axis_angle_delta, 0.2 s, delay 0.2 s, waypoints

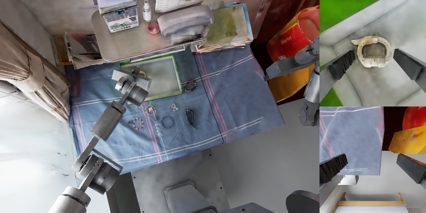R 415 -528 201, 0 -1 -100, 3 -100 1, 96. L 630 56 37, 35 -25 -91, -57 -82 1, 75. Camera 225 65 1198, 19 -6 -98, -27 -96 0

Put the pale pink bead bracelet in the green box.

left position: 0.0 0.0 2.0; rotation: 0.86 -0.20 -0.48 0.1; gripper: 7.8
